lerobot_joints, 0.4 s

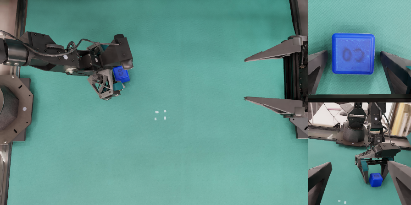R joints -1 -54 70 0 -14 -8, -1 -178 284, 1 100 -3, 99 -1 15, 62. L joints 15 4 46 3 14 -4, 97 121 17, 12 -41 -91, -96 -29 0, 61. Camera -155 5 778, 22 1 -98, -1 -100 -2
{"right_j1.pos": -1.2, "right_j2.pos": -54.4, "right_j3.pos": 69.7, "right_j4.pos": -0.2, "right_j5.pos": -13.9, "right_j6.pos": -8.2, "right_grip.pos": 99, "left_j1.pos": 15.1, "left_j2.pos": 3.9, "left_j3.pos": 46.5, "left_j4.pos": 3.1, "left_j5.pos": 14.4, "left_j6.pos": -4.2, "left_grip.pos": 98}

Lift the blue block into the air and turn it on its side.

{"right_j1.pos": -1.2, "right_j2.pos": -54.4, "right_j3.pos": 69.7, "right_j4.pos": -0.2, "right_j5.pos": -13.9, "right_j6.pos": -8.2, "right_grip.pos": 99, "left_j1.pos": 15.7, "left_j2.pos": 12.4, "left_j3.pos": 27.7, "left_j4.pos": 0.6, "left_j5.pos": 46.1, "left_j6.pos": -1.2, "left_grip.pos": 99}
